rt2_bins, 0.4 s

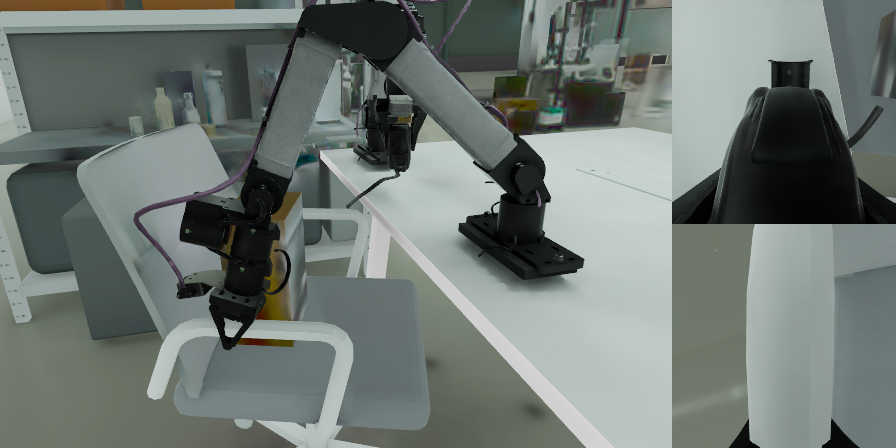R -431 -258 -110, -29 -2 -96, 33 94 -12, 17. L -58 15 113, -10 -28 -96, -97 24 3, 48. Camera -401 -880 302, 21 91 -36, 97 -23 -3

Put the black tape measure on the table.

0 150 120 128 125 124 134 255 157 139 127 128 129 152 238
